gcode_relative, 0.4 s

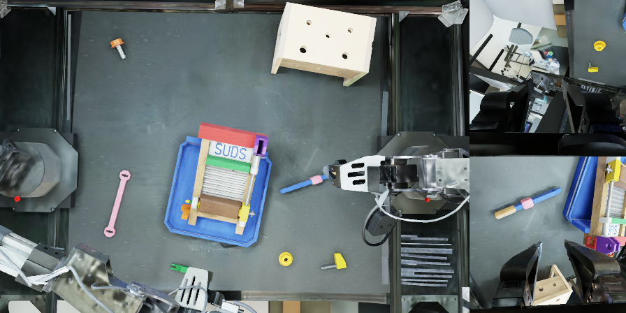R 5 -224 158, 1 38 -92, -8 92 38, 32. L -273 9 239, -41 -57 -71, 91 -22 -35, 37. Camera -4 -1 859, 5 -2 -100, 1 -100 2

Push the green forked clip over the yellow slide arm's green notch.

T1 G91 G1 X0.0 Y0.0 Z0.0 A0.0 B0.0 C0.0 S31.4
T2 G91 G1 X1.6 Y11.1 Z-36.4 A9.4 B-3.1 C1.5 S36.9
